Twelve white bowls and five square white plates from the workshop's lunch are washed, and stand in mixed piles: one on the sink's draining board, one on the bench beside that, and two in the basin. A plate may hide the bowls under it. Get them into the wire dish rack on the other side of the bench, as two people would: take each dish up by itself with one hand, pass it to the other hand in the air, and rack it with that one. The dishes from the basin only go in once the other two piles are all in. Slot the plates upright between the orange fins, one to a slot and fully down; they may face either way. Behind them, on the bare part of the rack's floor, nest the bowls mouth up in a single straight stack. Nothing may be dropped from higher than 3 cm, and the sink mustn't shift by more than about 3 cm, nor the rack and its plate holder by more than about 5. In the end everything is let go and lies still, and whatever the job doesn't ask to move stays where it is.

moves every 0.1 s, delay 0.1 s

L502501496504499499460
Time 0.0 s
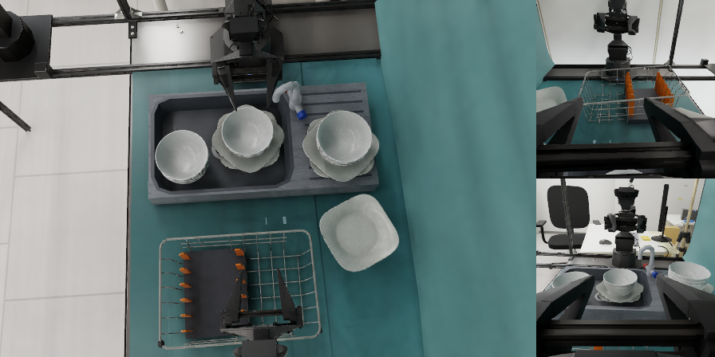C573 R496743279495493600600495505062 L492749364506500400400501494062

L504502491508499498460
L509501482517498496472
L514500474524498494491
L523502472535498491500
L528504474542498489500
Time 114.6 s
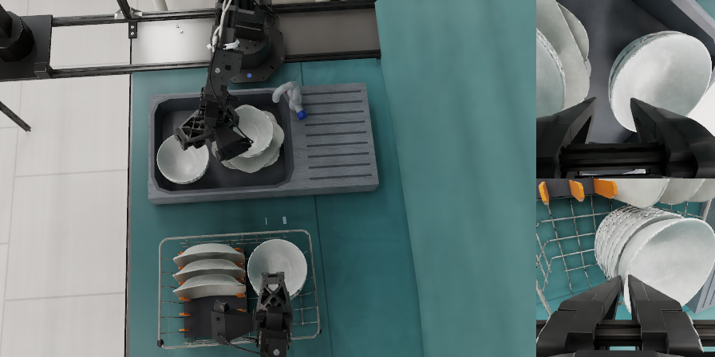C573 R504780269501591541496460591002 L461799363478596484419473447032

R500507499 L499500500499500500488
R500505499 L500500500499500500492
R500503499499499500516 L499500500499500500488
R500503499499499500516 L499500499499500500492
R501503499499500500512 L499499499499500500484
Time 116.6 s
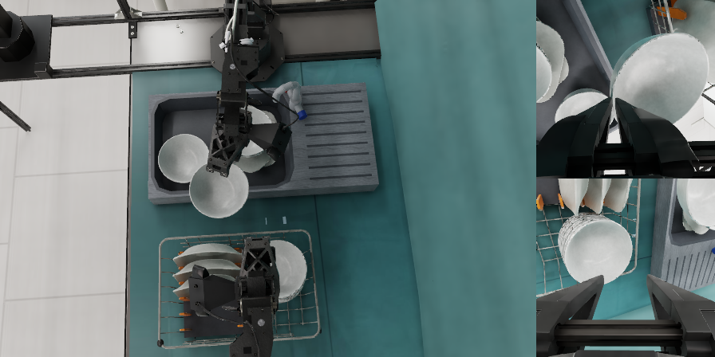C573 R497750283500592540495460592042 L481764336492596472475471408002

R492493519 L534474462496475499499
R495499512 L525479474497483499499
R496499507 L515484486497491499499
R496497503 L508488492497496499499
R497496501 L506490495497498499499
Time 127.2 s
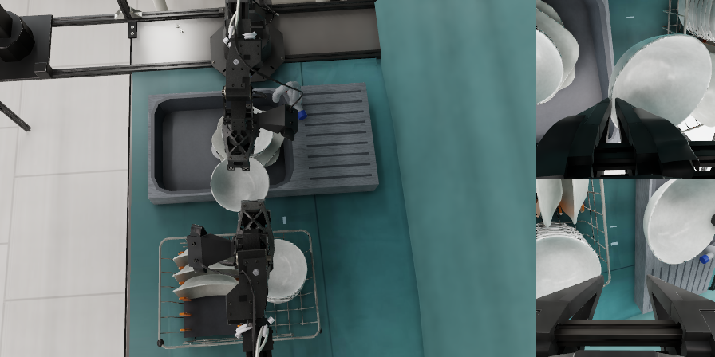C573 R495756301500592539495461592041 L487769342500595470499470405002

R495497509503499500500 L512485486497496500499
R496494504503499500500 L507488492497498500499
R496493502 L504489494497499500499
R497493501 L503489495497499500499
R497493501 L503489496496499500499
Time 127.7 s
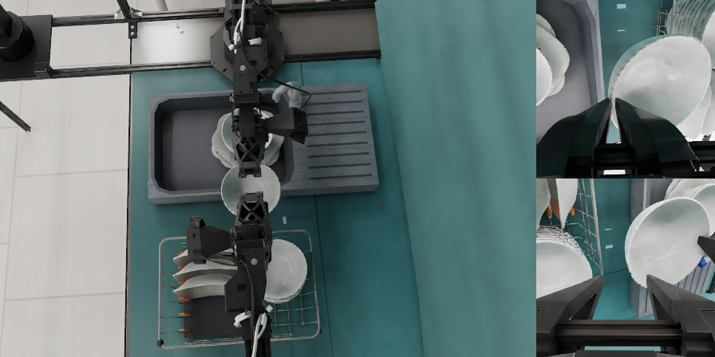C573 R494758304500592539494461592041 L490768338502595470504470405002

R497493501 L503489496496499500499
R497493501 L502491497497499500499
R499494501 L501492498
R500496500 L501494499
R500497500 L501496500
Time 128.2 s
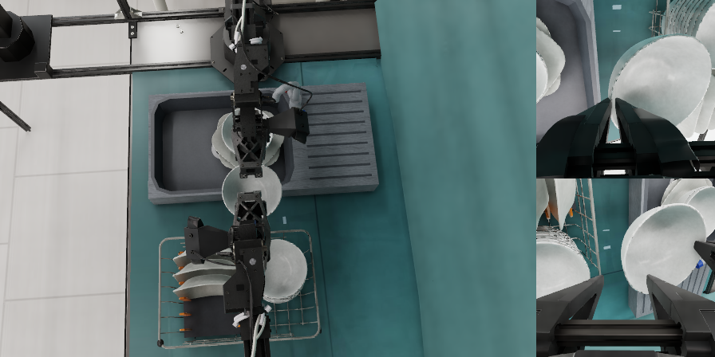C573 R493757305499592540494460591041 L491766337502595468505468405002

R500497500 L501497500
hold
hold
hold
hold
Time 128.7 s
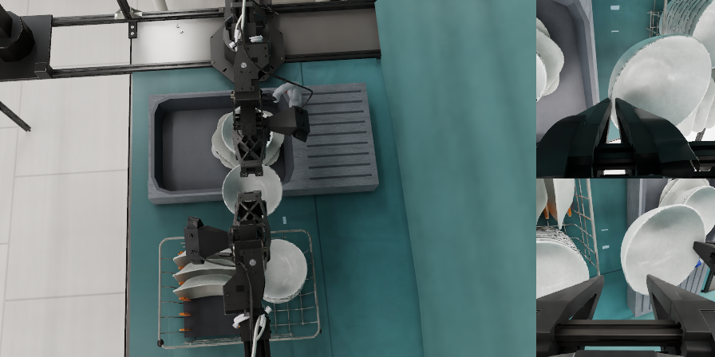C573 R493756305499591541494459591041 L491765337502595467505467406002

R500507501499500501500
R500514503499500502500
R499523507
R500531510
R502528509
R502523507497500500500
R503516503497500500491
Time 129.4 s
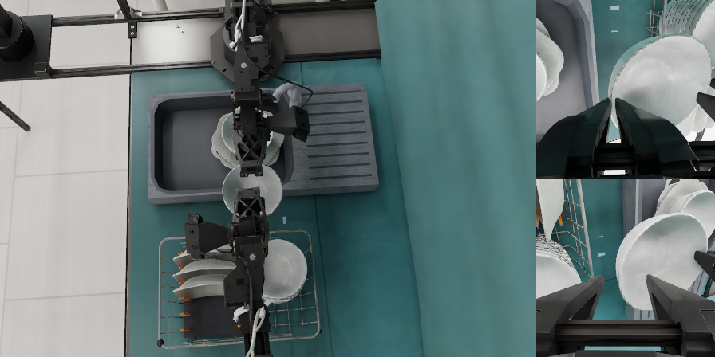C573 R492762309497590543494457590041 L491765337502594467505467406002

R503513501497500500491
R503511499497500500484
R503510499497500500488
R504510499497500500483
R504510499498500500488
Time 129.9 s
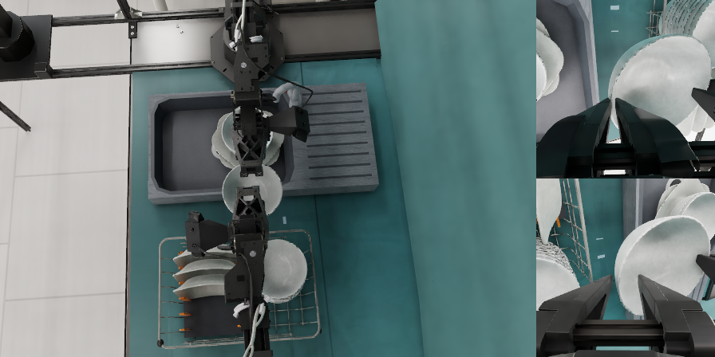C573 R492763310497591542494458591021 L491765337502594467505467406002

R503507499498500500482
R501505499499500500488
R500503499
R500502500
hold
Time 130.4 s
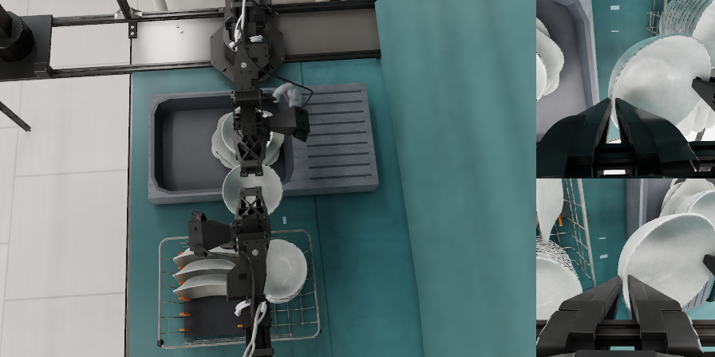C573 R493765309497591541494459591002 L491765337502595467505467406002

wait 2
L499499500500500500533
L499497501500500500533
L500491504500500500523
R500497500 L499487507501500500505
R501496495 L497477514
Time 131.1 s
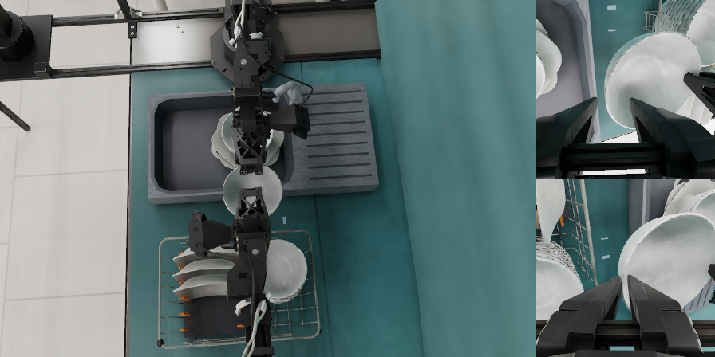C573 R493766309497592540494460592002 L491762337502594466505466406033

R503494490501501500500 L497470521502498500500
R507490477502502499500 L491483537503492500500
R511485466503503499500 L484501549503487500500
R516482452503505499500 L476526563505483500500
R520482442502507500500 L473544571506481500500
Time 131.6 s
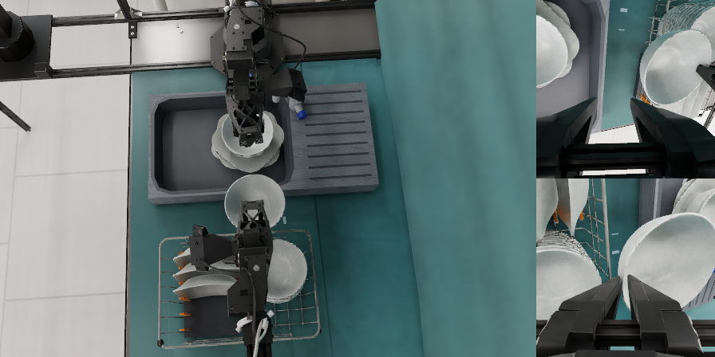C573 R494765300498592540495460592002 L489753351506593465519464408033

R522485437502507500500 L473552574507480500500
R521489436502507499500 L474554574507480500500
R518499446501506499500 L480557564507483499500
R514508456501505500500 L485558554507486499500
R510515475500504500500 L494550533507492498500
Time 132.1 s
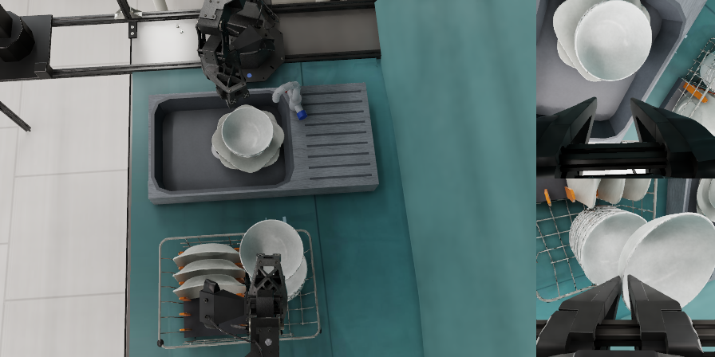C573 R502760274503590543502457590002 L478770379512595470549468419033

R505515488 L499541519507497497500
R502510497 L503528510506499497500
R501505500 L503520508506500497500
R501502501 L502515507505501497500
R502501501 L502514507505501497500
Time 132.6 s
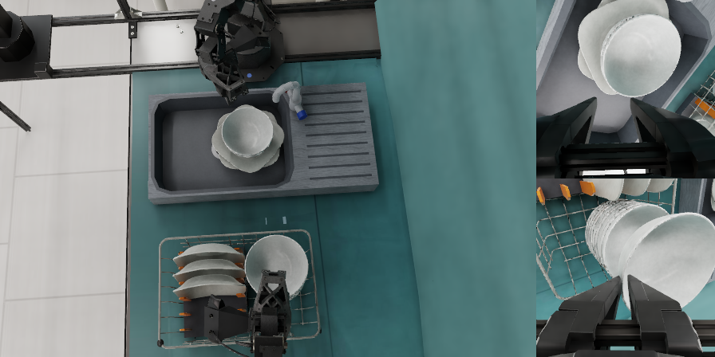C573 R504764269504590542504457590002 L477779384513595471554469422033

R501501502 L501514507506501498500
R501501502 L501513507506501498500
R501501502 L501510505505500498500
R501502501 L501506504503500499500
L500504503
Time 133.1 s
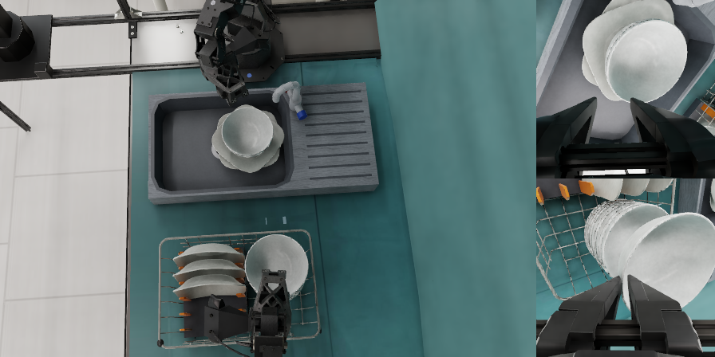C573 R504764269504590543504457590002 L477782385515596475553471421033

hold
hold
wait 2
R500505499499499500500 L501505501501500499500
R500511498498498501500 L501510501502500499500
R500522497498497501500 L503522498
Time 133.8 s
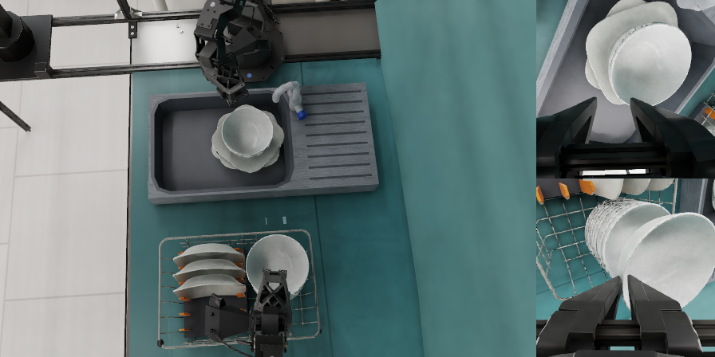C573 R504765269504591542504458591002 L477783386516596477553472420033

R501529497498498502500 L505530494
R500526498 L507529493
R499521499 L508524493
R498513500 L506515494
R498509500 L505510496
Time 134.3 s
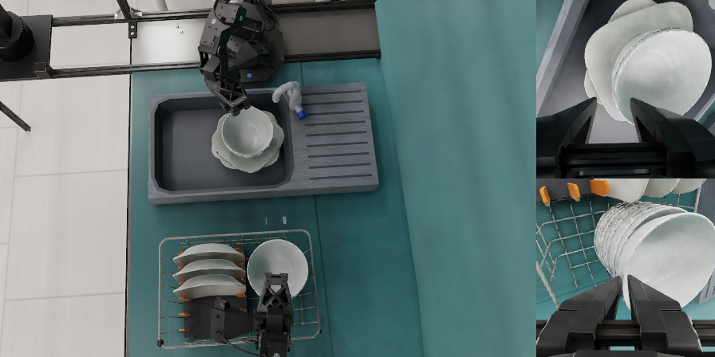C573 R504775268502592540503460592002 L478794384516596478552473419033

R498505500 L504504498500500500492
R498503500 L503502499500500500492
R498501500500498500517 L502500499500499500488
R499501500500499500517 L502500499500499500492
R499501499499499500512 L502500499500499500488
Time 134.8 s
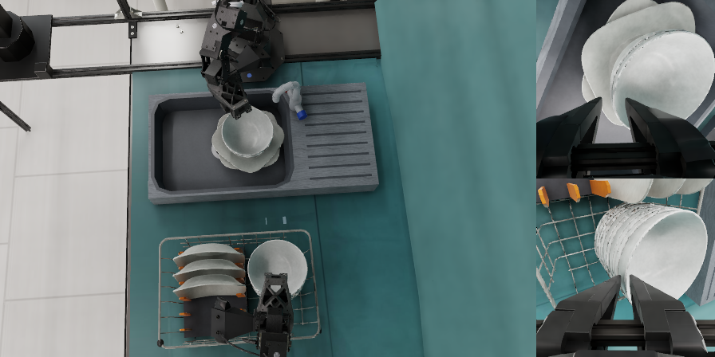C573 R504777268501591541503459591011 L479796383516596478552473419021

R499502499 L502500499499499500492
R499499498 L502500499499500500484
R499497498 L501500500500500500488
R499490496
R500483494
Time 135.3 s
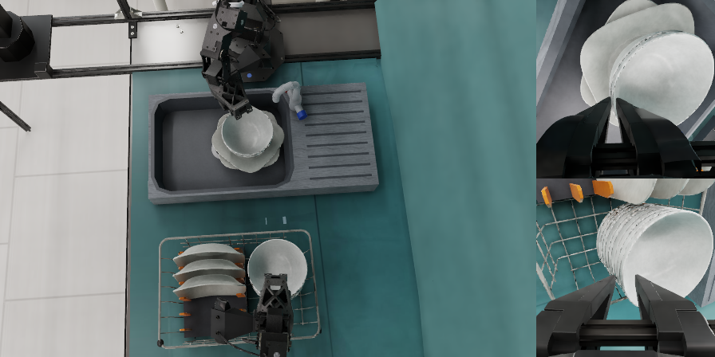C573 R504777268501592539503461592017 L479796383516596478552473419003

R498474496 L500493500
R498468500 L499486500
R494464513502498500525 L496467498
R490463524502497499525 L493450494
R487464538501497499514 L497438478497506500498
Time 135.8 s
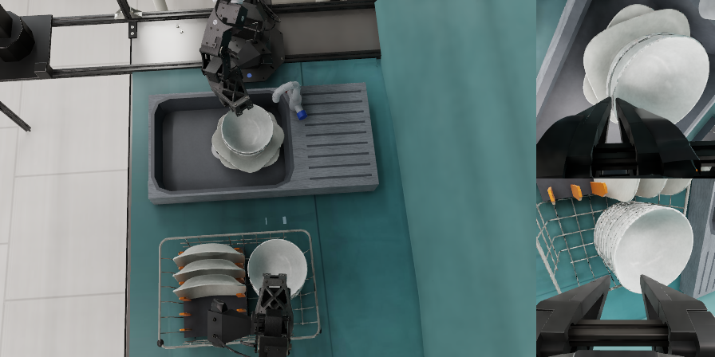C573 R503766268501592540502460592034 L480791384517597480553474419003

R485464546501497499500 L501433464496512500498
R485464550501497499500 L510441446495517501498
R484464551501496499500 L518451434495519501498
R484468549501497500500 L522459426494520501498
R485472548502497500500 L523462424494521501498
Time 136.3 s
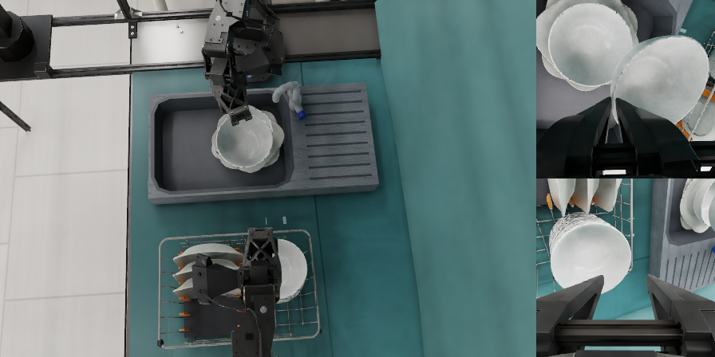C573 R497752289500592540497460592041 L483769366512596475532473409003

R488483541502498500500 L520465429494520501498
R490492535 L517468438494517501498
R493498523502499500500 L511474455494512501498
R495501513 L507478469495508501498
R497498506 L502483482495504501498
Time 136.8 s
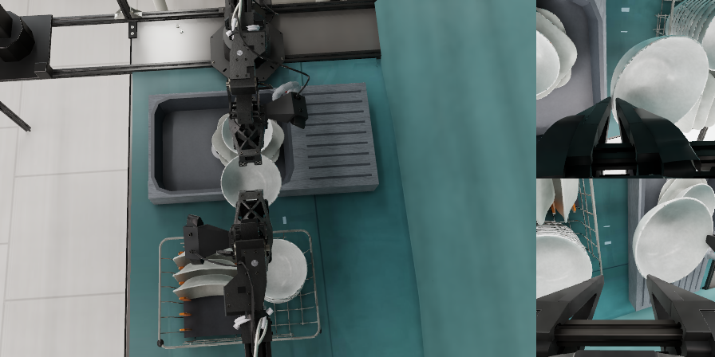C573 R494750304499592539494461592041 L491760341504596471507470405003

R498495503 L500486490496502500498
R498494501 L499487494496501500498
R498494501 L499487496496500500498
R498494500 L498487496496500500498
R499495500 L498487496496500500498
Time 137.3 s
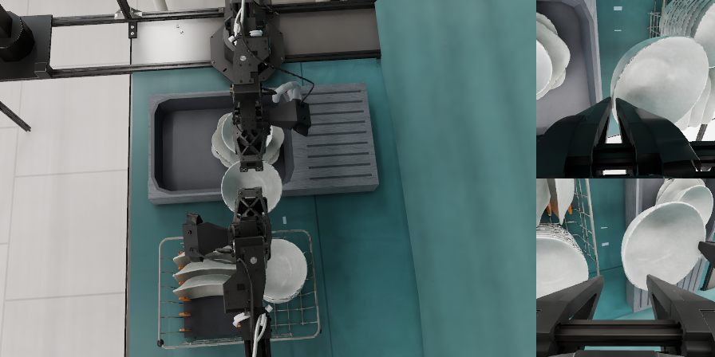C573 R493750305499592540494460592041 L491759338502595470505470405003

R500496500 L499489497496500500498
R500497500 L499492498
R500497500 L499494500
R500498499 L499495500
L499497500
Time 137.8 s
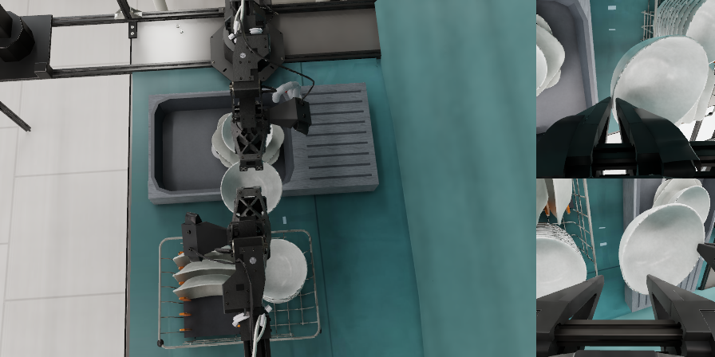C573 R493749305499591541494459591041 L491757338502595468505468406003

hold
hold
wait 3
R499508501
R499515501500500501500
R499522505
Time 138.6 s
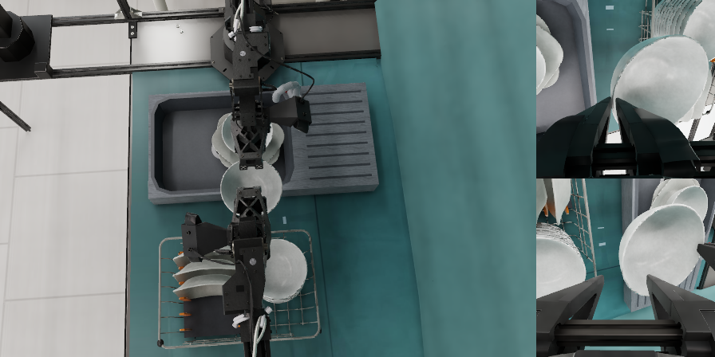C573 R493749305499591542494458591041 L491756338502594467505467406003

R499526509
R500523509
R500520508
R501514504498500500491
R501510502498500500491
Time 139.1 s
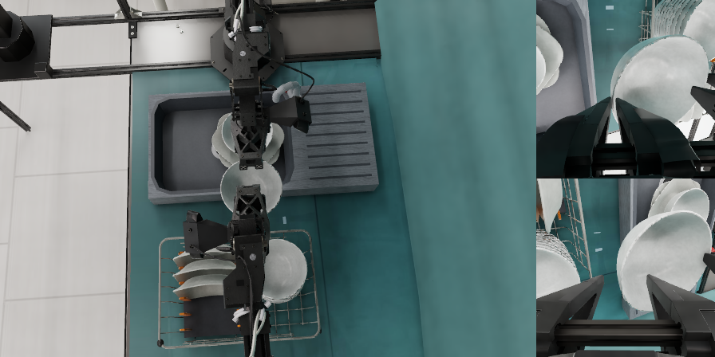C573 R492755308498590543494457590040 L491756338502594467505467406003

R501509500497500500484
R501509500497500500488
R502508500498500500483
R502507500498500500488
R501505500498500500482
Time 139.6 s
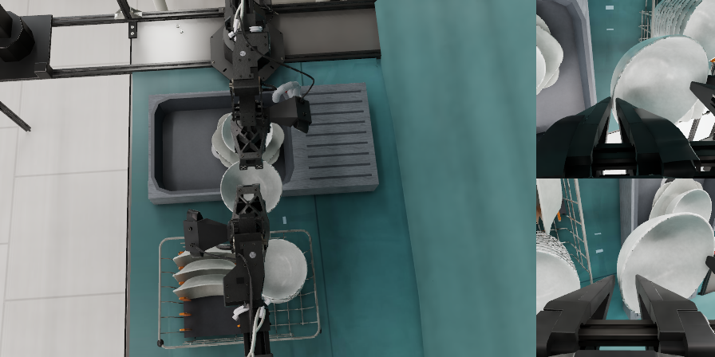C573 R492757309498591542494458590015 L491756338502594467505467406003

R502505500499500500488
R501503500
R501502500
hold
hold
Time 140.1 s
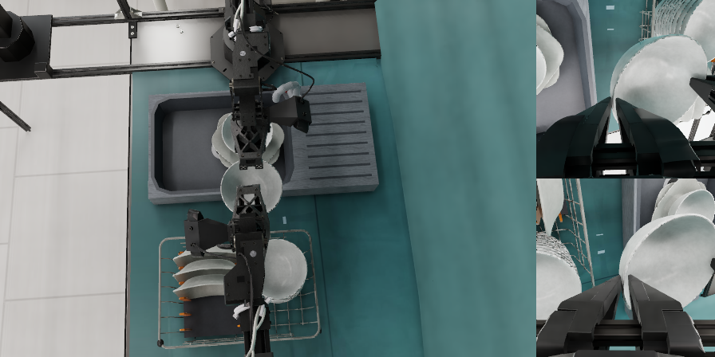C573 R492758309497591541494459591003 L491756338502594467505467406003

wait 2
L500499500501500500532
L500497501501500500532
L499492503501500500522
R500498500 L500487505
R501498497 L498480513
R502497493 L497475518501498500500
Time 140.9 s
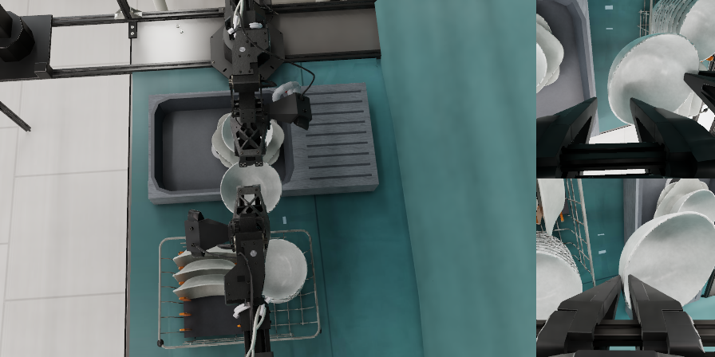C573 R492759308497591540494459591003 L491752339502594467505466406033

R505495483501502500498 L493491530501494500500
R508491475502503500498 L489509538502490500500
R512489464502504500498 L484536549504486500500
R514489456502505500498 L482554554505484500500
R516490448502505500498 L482563558505483500500
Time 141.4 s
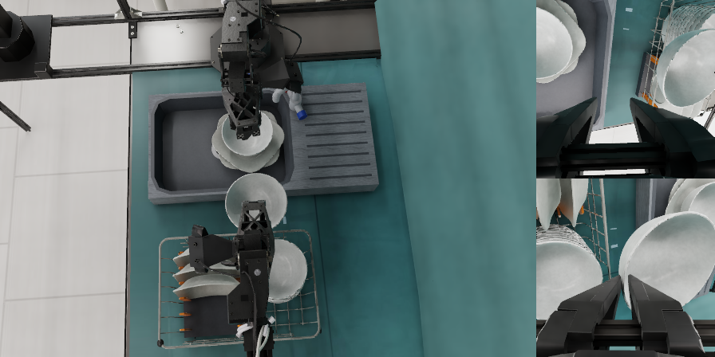C573 R495758299499592540496460591003 L488752353507594466520465408033

R517491444502506499498 L482565560505483500500
R517497445502506499498 L483567559506483500500
R516501449501505500498 L484568558506484500500
R513509461501505500498 L488566548506487499500
R510515470500504500498 L493563539506490498500
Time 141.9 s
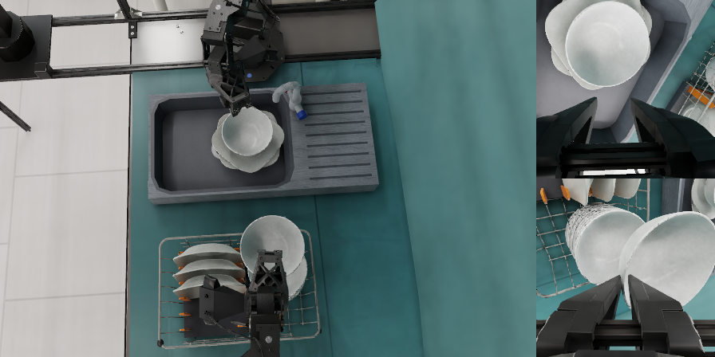C573 R503756275503590543503457590003 L479777377512595470547468418033

R504516484 L499551525506494498500
R502513494 L502539514506498498500
R500508499 L504525509505499498500
R499504501 L504517508505499498500
R499502501 L504513508505499497500
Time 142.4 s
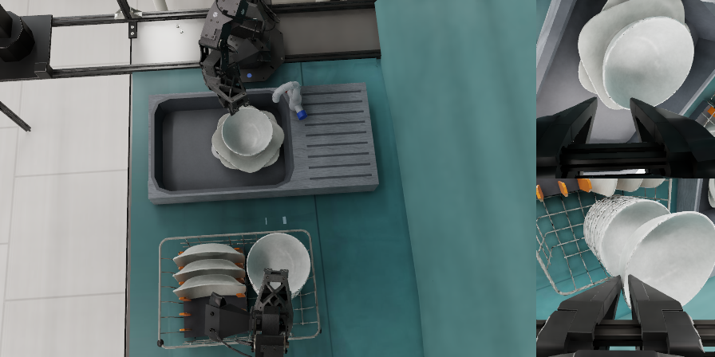C573 R504761269504591542505458590003 L477791383513595471553469421033

L504512508506499497500
L504511508506500498500
L504511508506500498500
L502508506504500499500
L502505504
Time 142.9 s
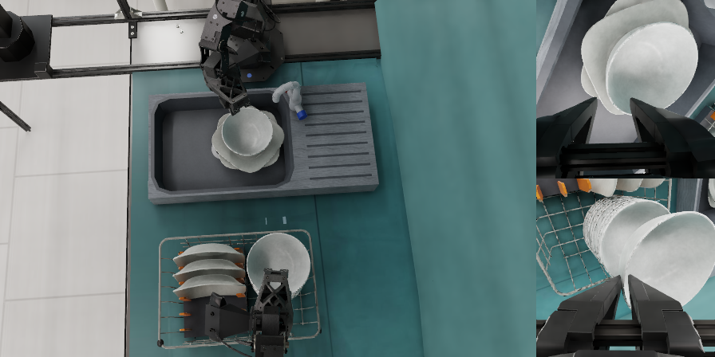C573 R504761269504590542505457590003 L478792384514595474553470420033

L501503503
L501501502
hold
hold
hold
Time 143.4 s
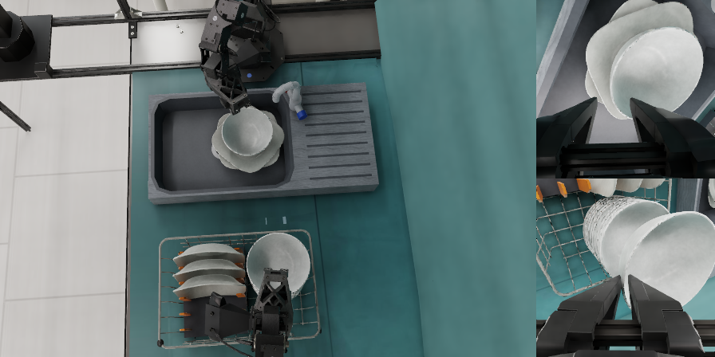C573 R504761269504591542506458590003 L478793385515596476553472420033

R500506500 L501506500501500498500
R500513499500499501498 L501512501501500497500
R499522499 L502517499
R500530498500499501498 L502518496
R500527499 L502514496
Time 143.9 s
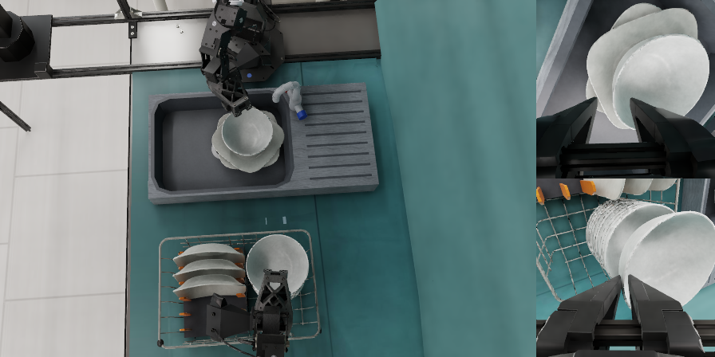C573 R504767269503591542505458591003 L479798385517596477552472419033

R501521499 L502509496
R501514500 L502505498500499500493
R501508500 L501502498500499500493
R500504500 L501500499500499500488
R500502500 L500500499499500500492
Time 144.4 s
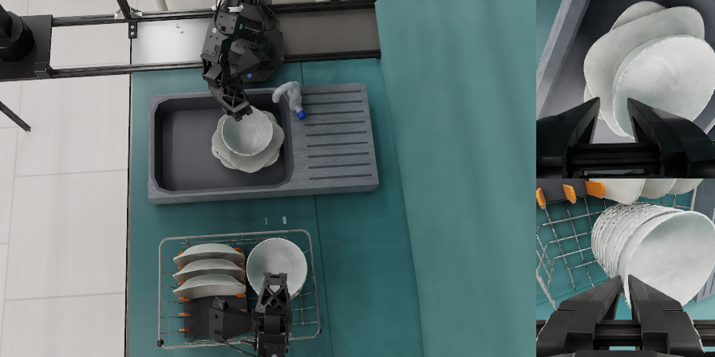C573 R504775269502591542504458591003 L480801384517596478551472419025

R500501500500500501516 L500499499499499500488
R500501500500499500516 L500499499499499500492
R501501499500500500511 L500500500500500500484
R500502499 L500500500499500500488
R500499498
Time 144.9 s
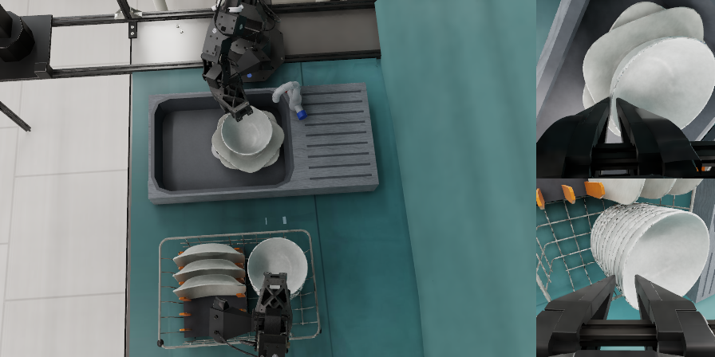C573 R504775269502590543504457590017 L480801384517596477552471419004

R500496497
R500488494 L499494500
R500479491 L498487499
R498469498 L496467496
R496464506501499500500 L494450492499502501498
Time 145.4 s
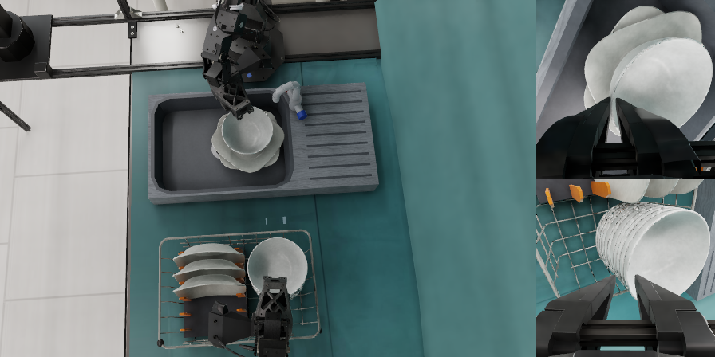C573 R504771266502591542504458591017 L480799385518596479553472420003

R491462524501497500526 L497435474497507501498
R486461538500496500526 L502430459497512501498
R483462550500495499514 L512437442496516501498
R482461554500495499500 L519447431495519501498
R481464556500495499500 L523454425494520501498
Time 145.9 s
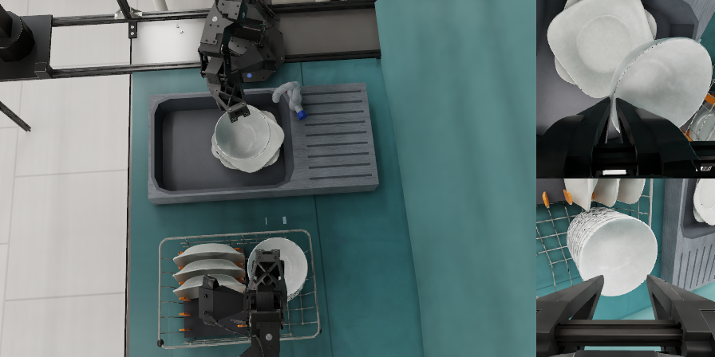C573 R500756280501591541500459591042 L481776371514596476537473411003

R482467556500495499500 L524456423494521501498
R484478550501496500500 L521460430494519501498
R486488543501497500500 L519463438494516501498
R491496528 L514470455494511501498
R494501516 L510476469495508501498
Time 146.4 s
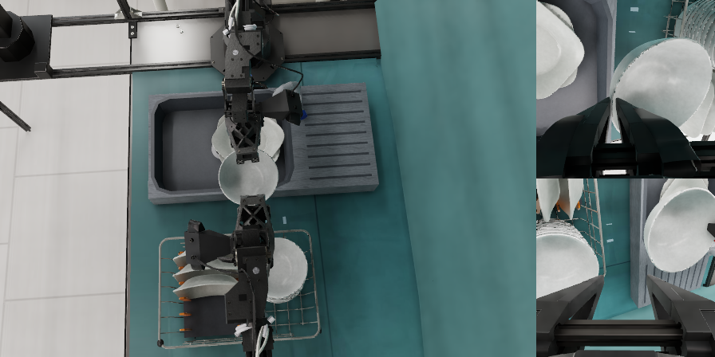C573 R495749302499592539495461592042 L489763343505596471509471405003

R496499507 L505481483495504501498
R497494504503499500500 L503484490495501500498
R497493502 L501485494495500500498
R496493501 L501486495496501500498
R497493500 L501486495496501499498
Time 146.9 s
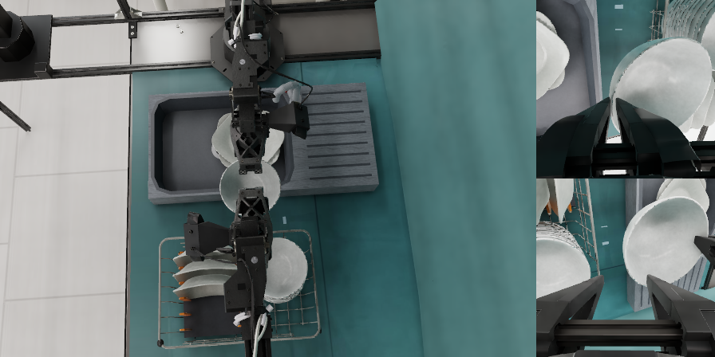C573 R494750305499592540495460592042 L491761338502596471505471405003

R497493500 L502486495495500499498
R498493500 L502489497496500499498
R499494500 L501491498
R500496500 L501493499
R500496499 L501494500
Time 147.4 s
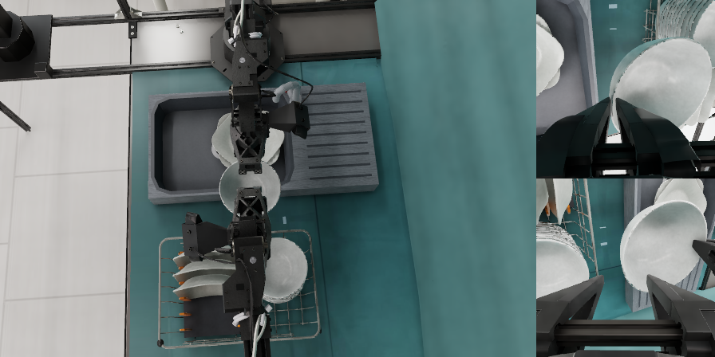C573 R493750305499591540494460591042 L491759337502595468505468405003

R500497499 L501497500
hold
hold
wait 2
R498507501500500501500
R497514502500500503500
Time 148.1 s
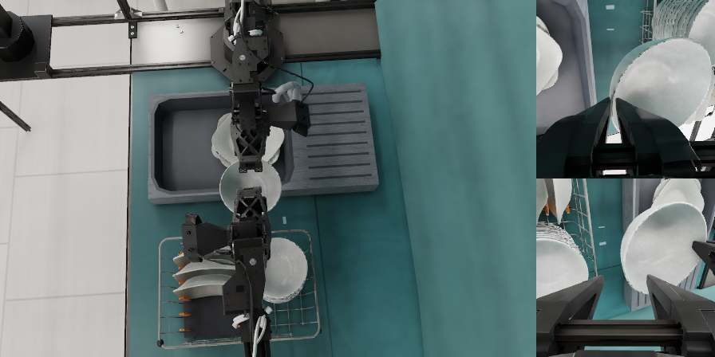C573 R493749305499591541494459591042 L491758337502594467505467406003

R496523506
R498528509
R499525509
R500522507
R500516504498500500490
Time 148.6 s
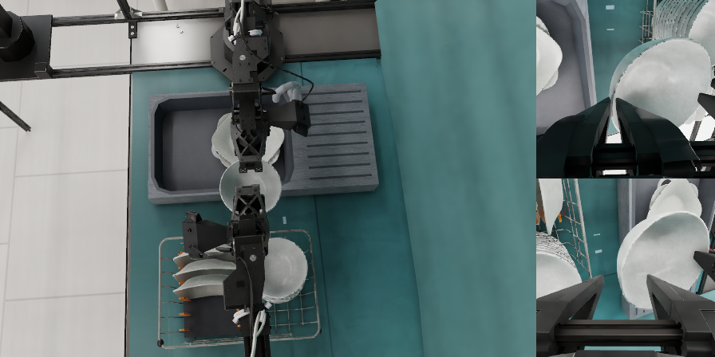C573 R492754308496590543495457590042 L491758337502594467505467406003

R501513501498500500490
R501510500498500500484
R501509499497500500489
R501510499497500500483
R501509499497500500488
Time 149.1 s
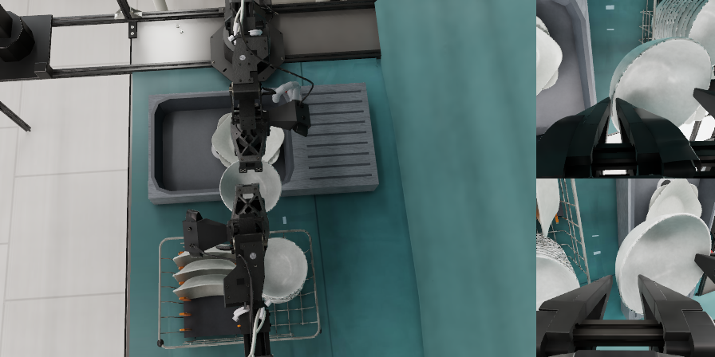C573 R492756309496590543494456590021 L491758337502594467505467406003

R501507499498501500483
R501505500499501500488
R501503500
R501502500
R501502500
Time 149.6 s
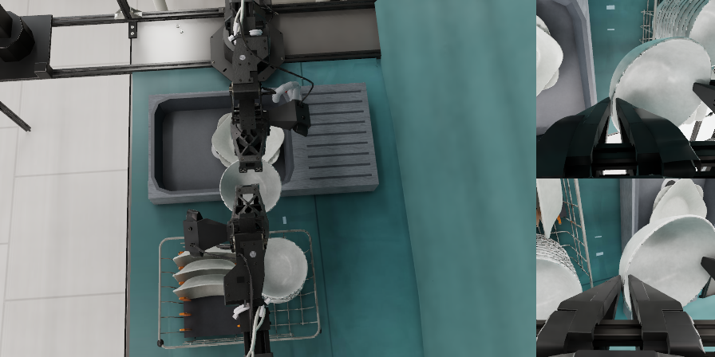C573 R491758309496591542494458590003 L491758337502594467505467406003

R501502500
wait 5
L500499501500500500532
L500498501501500500532
R500498500 L499492503501500500522
R500496500 L499489506
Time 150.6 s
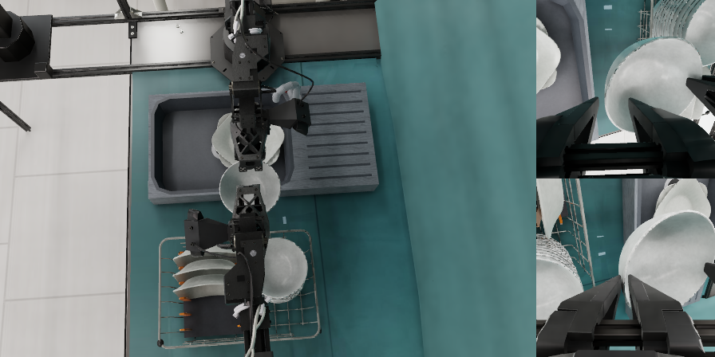C573 R492759309497591541495459591003 L491756337502594466505466406031

R501495497 L498479512503501501500
R502495493 L496471516504503501500
R505493483501501500498 L488483520510511500500
R507490474 L482500522515519499500
R511488463502503499498 L470527525524530497500
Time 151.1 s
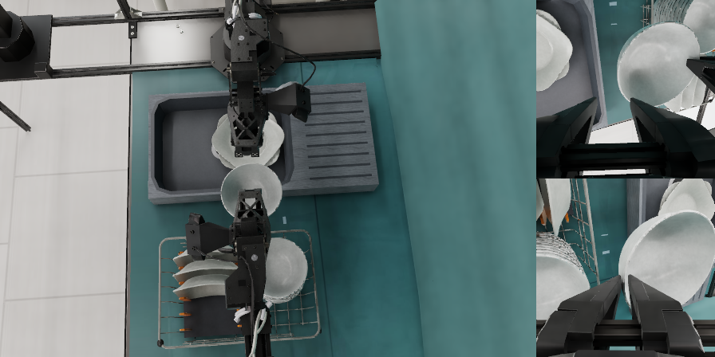C573 R493759305497591540496460591003 L490747343501596471497471404033

R514487455502504499498 L461547526531538495500
R517487447502505499498 L457559528534542490500
R518488443501505499498 L457565531535544485500
R517494445501505499498 L458566533533545479500
R516499448500504499498 L460565533530545475500
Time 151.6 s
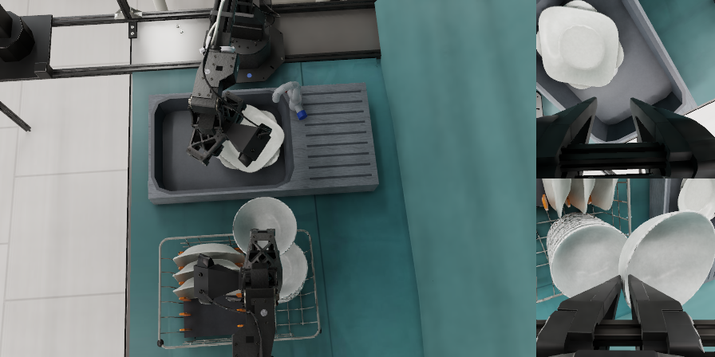C573 R499754284501591542501458591003 L474765353510599509441513420033

R513507460500503499498 L462564533525545470500
R510514470500502499498 L465564533522545467500
R505516484 L476561530516539469500
R502514493 L487558527511534472500
R500509499 L501544519506521481500
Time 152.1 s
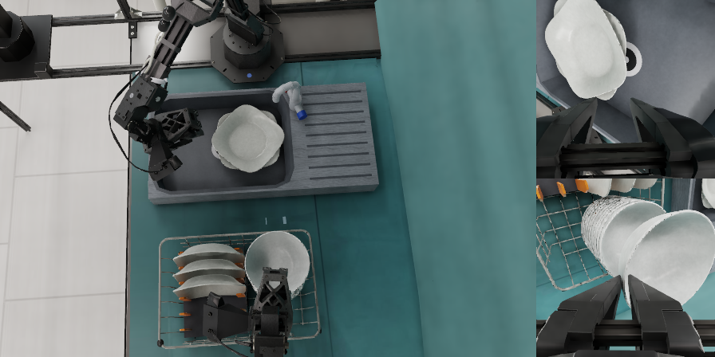C573 R504757269504590543505457590003 L457791364558581512422559479033

R500505501 L510530513504511487500
R499502502 L512516509502503492500
R499502501 L509509508502501494500
R499502501 L507506508502500495500
R499501502 L506505508502499496500
